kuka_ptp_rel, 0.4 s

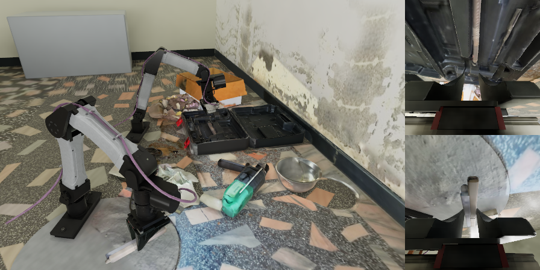R joints -19 101 69 -57 0 -65, 270 -439 73, 1 0 -100, 71 -71 1, 31. L joints 12 110 88 -58 0 83, 381 427 104, 17 4 -98, -93 -33 -18, 37. Camera 523 -958 729, -12 87 -48, 99 13 0

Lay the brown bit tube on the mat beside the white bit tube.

R: PTP_REL {A1 -0.24, A2 2.03, A3 -3.58, A4 5.53, A5 -0.03, A6 -0.32}
R: GRIP(0.0)
L: PTP_REL {A1 0.10, A2 5.93, A3 0.99, A4 -0.14, A5 -0.18, A6 0.18}
L: GRIP(26.8)
